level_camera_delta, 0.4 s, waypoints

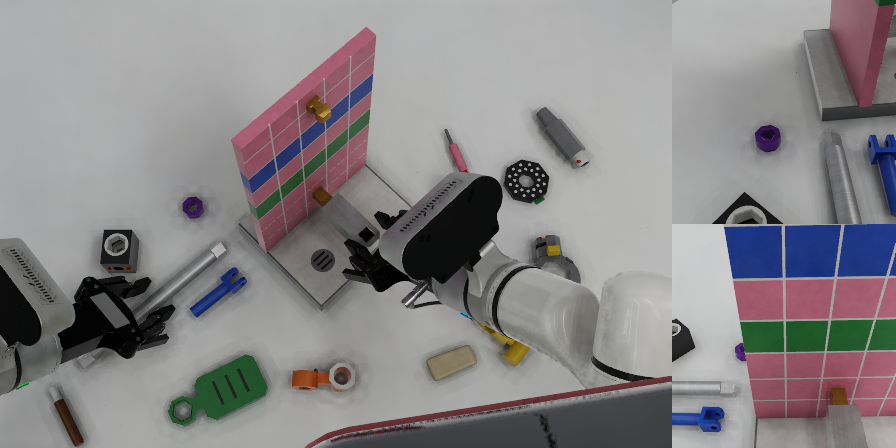R 37 747 272, -49 71 51, 72 0 70, 35. L -195 812 224, 52 71 48, 68 1 -74, 33. Camera 831, 0 93 36, 100 0 0

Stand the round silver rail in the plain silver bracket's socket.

R500500500500500500501 L503502502500500500501
